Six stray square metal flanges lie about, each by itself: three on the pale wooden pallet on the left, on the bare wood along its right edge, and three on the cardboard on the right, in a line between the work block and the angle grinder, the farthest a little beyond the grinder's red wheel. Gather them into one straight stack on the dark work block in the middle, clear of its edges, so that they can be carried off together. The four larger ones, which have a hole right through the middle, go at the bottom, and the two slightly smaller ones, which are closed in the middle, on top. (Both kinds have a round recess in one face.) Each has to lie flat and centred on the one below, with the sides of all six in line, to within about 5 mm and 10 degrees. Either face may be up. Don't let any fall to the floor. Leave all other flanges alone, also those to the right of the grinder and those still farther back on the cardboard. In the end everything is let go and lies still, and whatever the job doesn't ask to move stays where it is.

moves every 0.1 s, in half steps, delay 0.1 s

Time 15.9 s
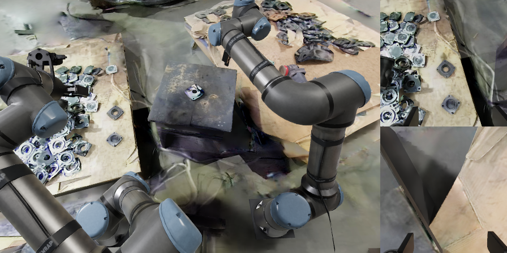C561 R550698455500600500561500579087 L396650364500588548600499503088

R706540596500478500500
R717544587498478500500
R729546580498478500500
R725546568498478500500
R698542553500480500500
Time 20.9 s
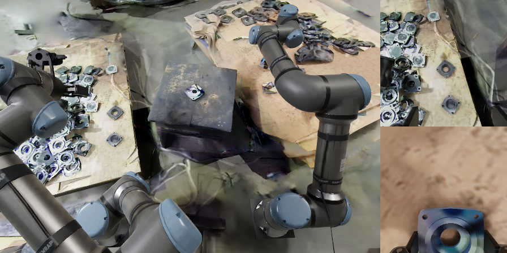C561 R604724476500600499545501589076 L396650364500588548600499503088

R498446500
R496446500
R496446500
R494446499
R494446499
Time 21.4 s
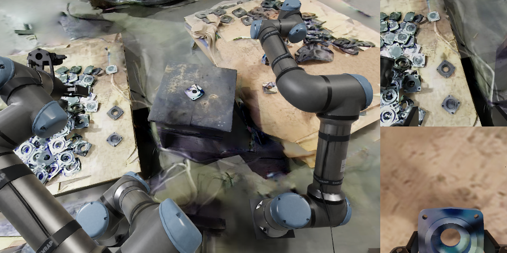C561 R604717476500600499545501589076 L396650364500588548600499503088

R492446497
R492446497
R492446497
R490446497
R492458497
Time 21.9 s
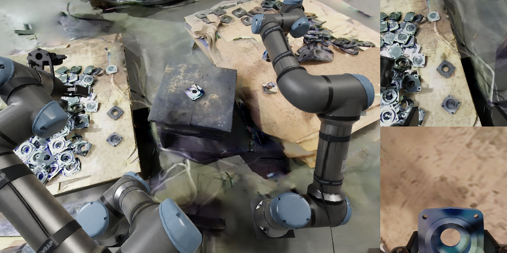C561 R603710475500600499545501589076 L396650364500588548600499503088

R494468499
R496480500
R496486500
R498490502
R498492502
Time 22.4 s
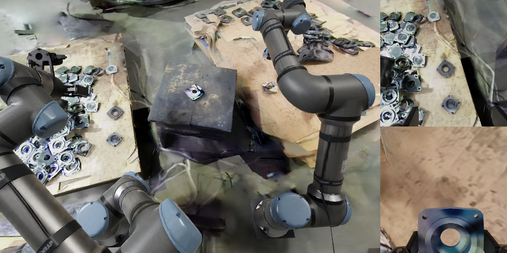C561 R602706475500600499545501589076 L396650364500588548600499503088

R498492502
R498494502
hold
hold
hold
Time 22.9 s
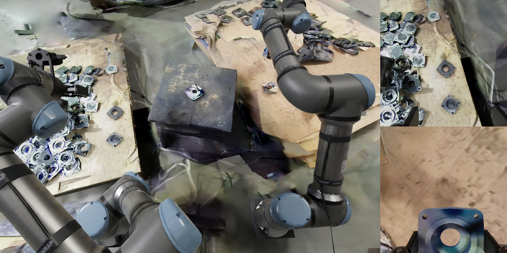C561 R602705475500600500545500589076 L396650364500588548600499503088

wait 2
R490500497
R463494490500504500490
R420486478500508500490
R369476461500512500490
R319466439500518500490
R277458414500522500490
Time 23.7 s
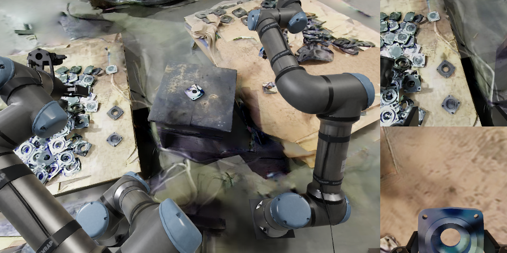C561 R594703473500600500547500588076 L396650364500588548600499503088

R316466426500518500490
R296462404500522500490
R281462379500524500490
R325470399500520500490
R305468371500522500490
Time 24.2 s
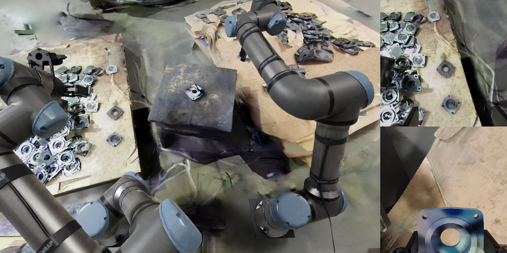C561 R563697460500600500557500582076 L396650364500588548600499503088

R298468346500526500490
R340476370500520500490
R330476345500524500490
R332480327500524500490
R332482305500528500490
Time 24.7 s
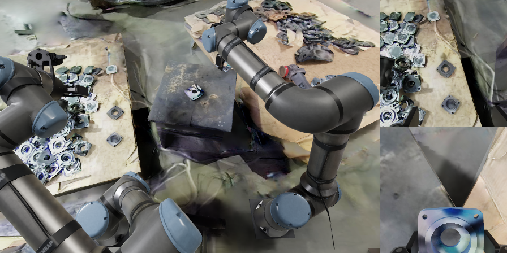C561 R535693440500600500566500575076 L396650364500588548600499503088

R370488343500522500490
R383492340500522500490
R400496346500520500490
R412498349500520500490
R427500364500518500490
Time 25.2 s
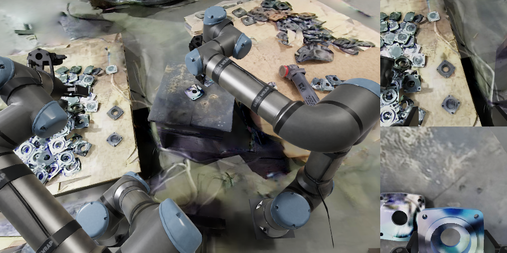C561 R515690415500600500575500567076 L396650364500588548600499503088

R446502394500514500490
R466502431498508500490
R482502460
R490502479
R497502490
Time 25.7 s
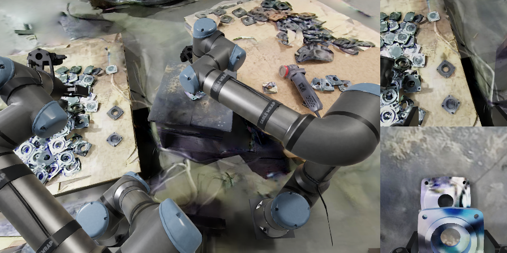C561 R507690401500600500579500562076 L396650364500588548600499503088

R499504494
R500504496
hold
hold
hold
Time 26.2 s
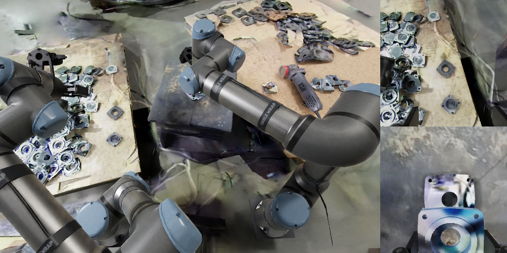C561 R506690399500600499579500562076 L396650364500588548600499503088

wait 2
L495506506498502500500
L484522521494506501500
L468548545488514503500
L453580576481524506500
L442620605475534508500
L439662631469544511500
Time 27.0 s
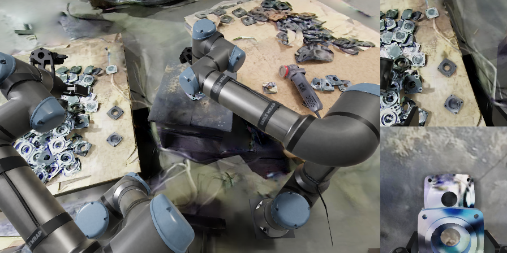C561 R506691399500600499579501562076 L393655369501590544600500498088

L447706652463552513500
L462672621469542509500
L478700626467548511500
L496728626465550513500
L501686599473542509500
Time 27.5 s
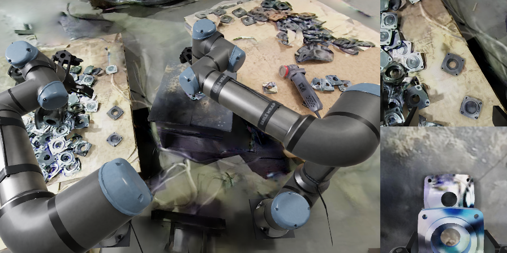C561 R506690399500600499579500562076 L385681388505596528597502475088

L515716598471546511500
L529734591471548511500
L528688569477538510500
L538702564475540510500
L543696550477538510500
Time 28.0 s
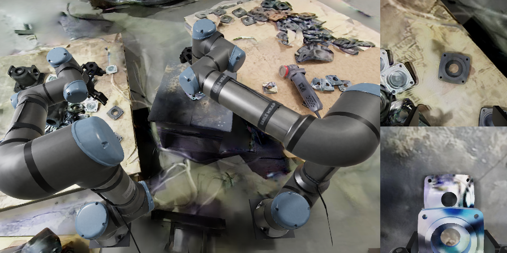C561 R506690399500600500579500562076 L387713402504599512588502453088

L544684542477536510500
L539652530481530508500
L528604519487520507500
L517562512494512503500
L509532507496506502500
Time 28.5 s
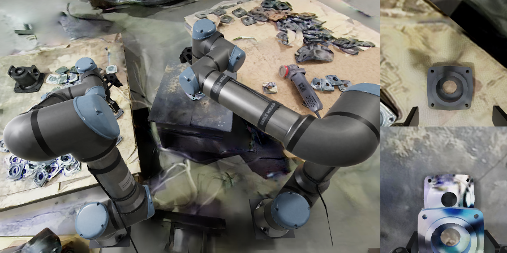C561 R506690399500600500579500562076 L393737408501600501579500439088

L504516504
L502508502
hold
hold
hold
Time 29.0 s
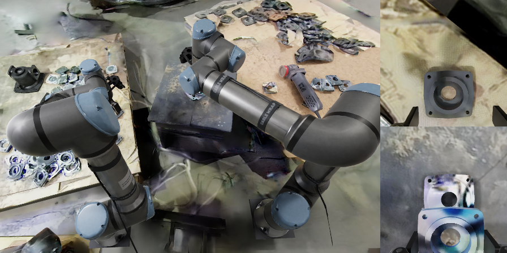C561 R506690399500600499579500562076 L394740408500600499578499437088

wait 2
R495500508 L498504504
R489502515 L497510508
R484504523 L497516508
R479506528 L497522510
R479510530 L497524508
R477512530 L497526506
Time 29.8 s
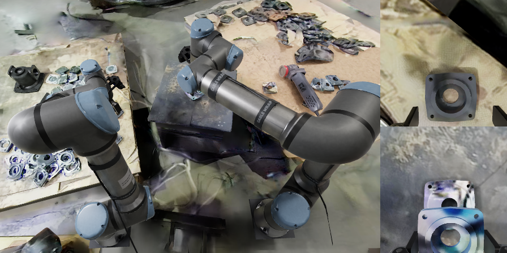C561 R505691402500600499579500562076 L394742409500600499578499437088

R479516528 L497528506
R479520528 L500530504500498500500
R484526523 L500530502
R486530519 L500532500
R491532513 L502532498
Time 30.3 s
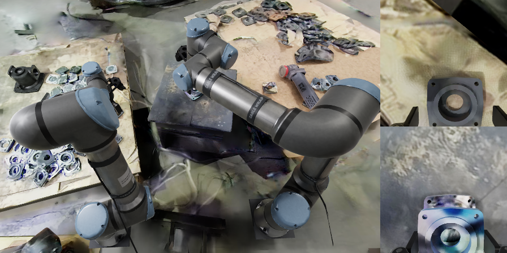C561 R502694405500600499579500562076 L393746411500600500578500437088

R495532510 L500532496
R498528504 L502528496
R500524502 L500524496
R500518502 L500520496
R500514502 L500514496
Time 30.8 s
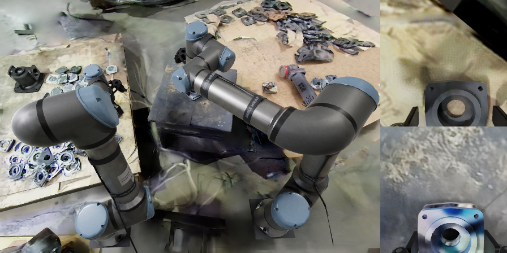C561 R501698407500600499579500562076 L393750411500600500578500438088

R500510500 L500510498
R502506500 L500506498
L500504498
L500504498
R500500500502500500514 L500502498500498500465
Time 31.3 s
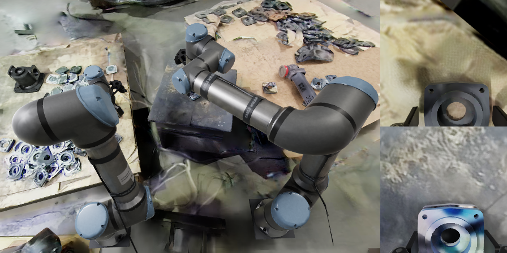C561 R501699407500600499579500562076 L393751411500600500578500438088

R500498502502500500512 L500500498500498500465
R500498502502500500512 L500498498500500500465
R500496500500500500512
R500490500500500500509 L500490500502500500472
R500486498 L500484500502500500477
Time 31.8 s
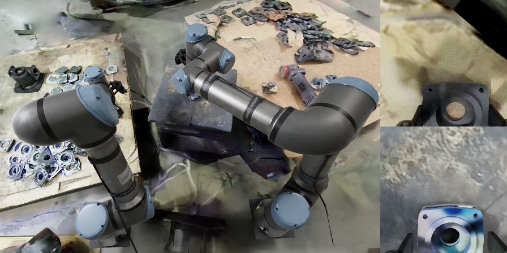C561 R501699407500600500579500562088 L393752410500600499579499438076

R500476498 L500474500502500500477
R500466500 L500464502500500500477
R502460500 L500458502
R502456500 L500452504
R504462500 L500460504
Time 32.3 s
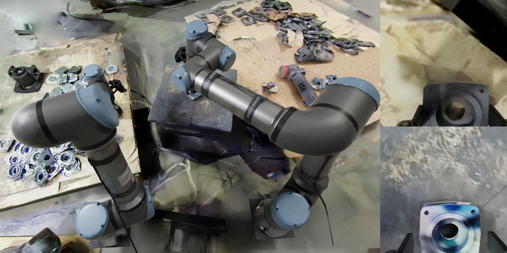C561 R501696407500600500579500562088 L393748410500600499579499438076

R504470500 L500470504
R504480500 L500482504
R502486500 L500488504
R502488500 L500492504
R502490500 L500494504
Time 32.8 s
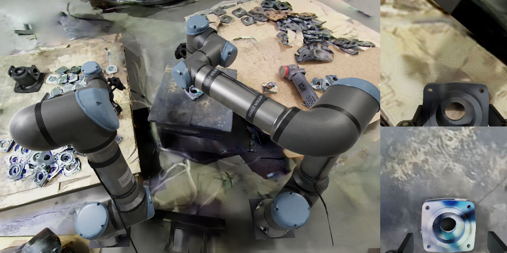C561 R501692407500600500579500562088 L393745410500600499579499438076

R502490500 L500494504
R502490500 L500496504
R502490500
R502490500
R502490502
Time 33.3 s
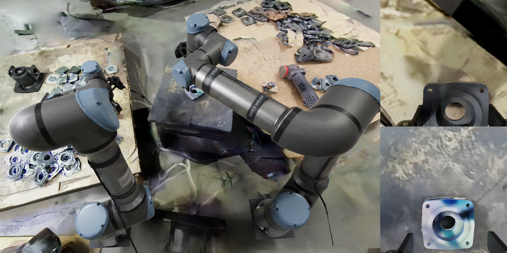C561 R502690407500600500579500562088 L393744410500600500579500438076

R502492502
R502494502
hold
hold
hold
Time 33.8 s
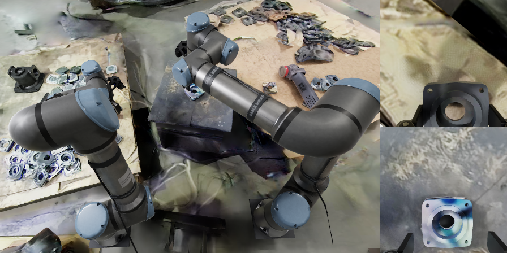C561 R502689407500600500579500562088 L393744411500600500579500438076

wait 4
R519506512500504500500
R572514545500516500500
R650528591500532500500
R745542630500550500500
R718538613500544500500
R786546620500556500500
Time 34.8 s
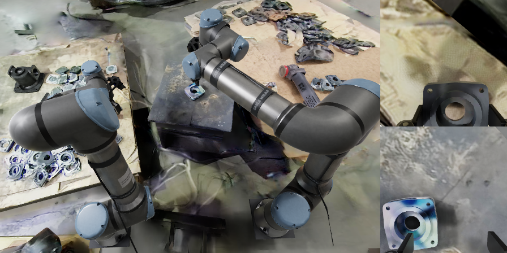C561 R517691416500600500585500552088 L393744410500600500579500438076

R719536585500542500500
R783544585500554500500
R719534559500542498500
R778542553500552498500
R714532534500540500500
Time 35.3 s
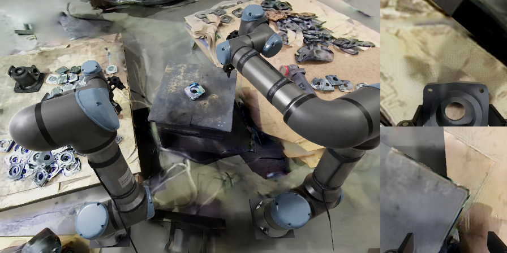C561 R554697431500600500596500529088 L393744410500600500579500438076

R753538524500546500500
R754538512500546500500
R702530505500536500500
R667526500500530500500
R605516496500518500500
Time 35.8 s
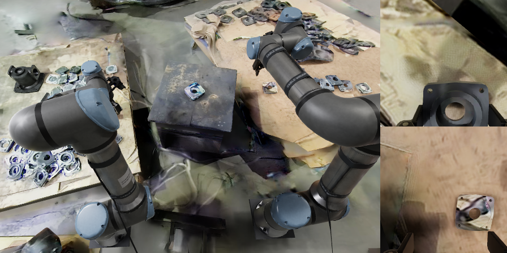C561 R590702434500600500600500507088 L393744410500600500579500438076

R563512496500512500500
R532506497
R516504498
R508504499
R504504500
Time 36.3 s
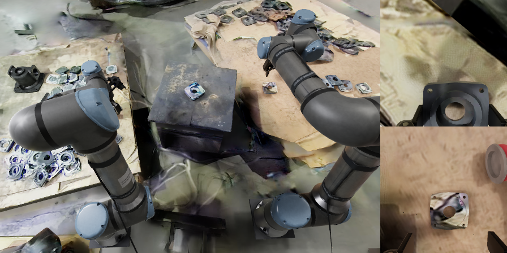C561 R600703434500600500600500500088 L393744410500600500579500438076

hold
hold
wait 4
L522480504500504500490
L575428515500512500490
L649354520500522500490
